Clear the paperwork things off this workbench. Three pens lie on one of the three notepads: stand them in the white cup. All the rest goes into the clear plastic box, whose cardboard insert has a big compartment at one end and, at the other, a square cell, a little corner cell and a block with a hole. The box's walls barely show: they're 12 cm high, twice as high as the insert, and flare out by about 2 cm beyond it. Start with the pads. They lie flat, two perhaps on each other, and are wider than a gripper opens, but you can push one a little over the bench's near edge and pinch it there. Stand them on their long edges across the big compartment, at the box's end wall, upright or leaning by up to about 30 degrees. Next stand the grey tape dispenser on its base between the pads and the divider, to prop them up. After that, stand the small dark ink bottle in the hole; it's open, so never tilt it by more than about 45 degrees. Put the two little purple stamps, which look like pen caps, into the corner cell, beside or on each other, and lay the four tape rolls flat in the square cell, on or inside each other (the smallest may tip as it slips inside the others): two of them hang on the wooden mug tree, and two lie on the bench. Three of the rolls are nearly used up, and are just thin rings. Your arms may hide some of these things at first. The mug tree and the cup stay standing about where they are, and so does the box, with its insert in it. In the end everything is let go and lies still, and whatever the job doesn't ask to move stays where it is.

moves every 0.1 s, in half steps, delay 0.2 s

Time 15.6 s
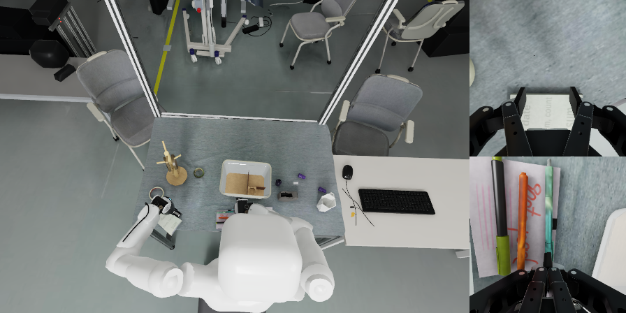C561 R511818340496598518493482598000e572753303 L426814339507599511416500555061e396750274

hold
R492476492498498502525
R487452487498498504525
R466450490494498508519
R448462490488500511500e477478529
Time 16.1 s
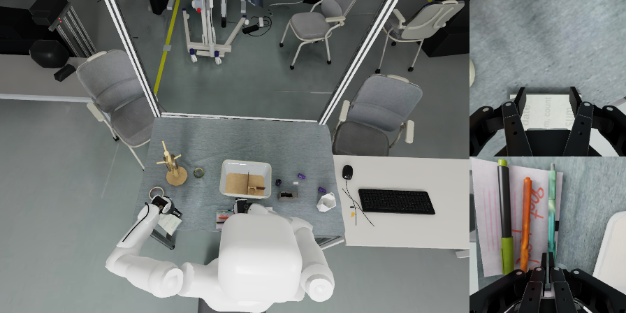C561 R510814338495599516492483598021e571753304 L426814339507599511416500555061e396750274

R434476493487500513500e461476532
R434486501488498511500
R438494497488498511500
R444496496490498508500
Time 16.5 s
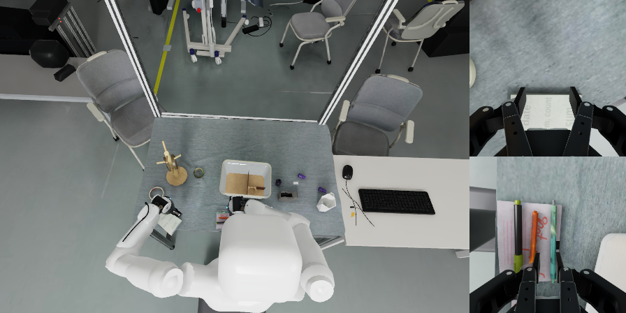C561 R499809336487599507493492599024e566750308 L426814339507599511416500555061e396750274

R456496498492498506500e469482517
R474494501e485480519
R482496505500500502500
R480498501496500504500
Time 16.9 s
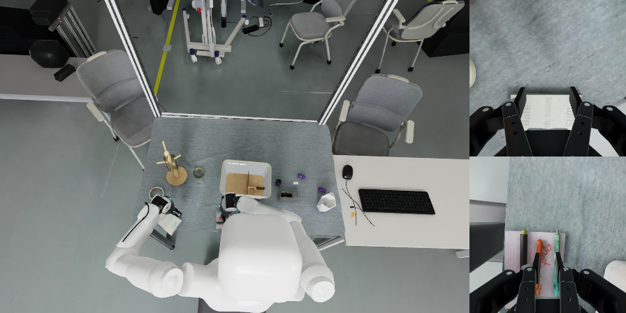C561 R490809335482598501492498600024e559748310 L426814339507599511416500555061e396750274

R478498497496500504500
R482496501498500504500
R482496501496500504500e489484513
R484498501e489482515
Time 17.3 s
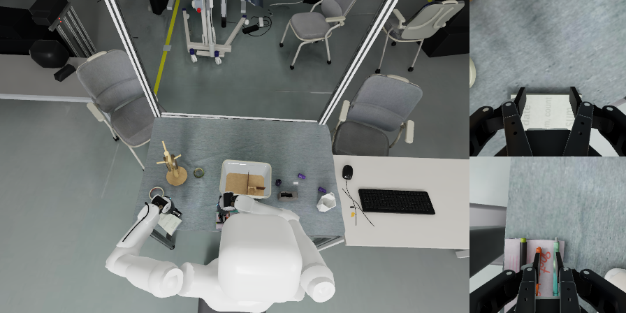C561 R485809335479598498492500600024e556746311 L426814339507599511416500555061e396750274

R486496505
R486498501498500502500
R492498500
hold
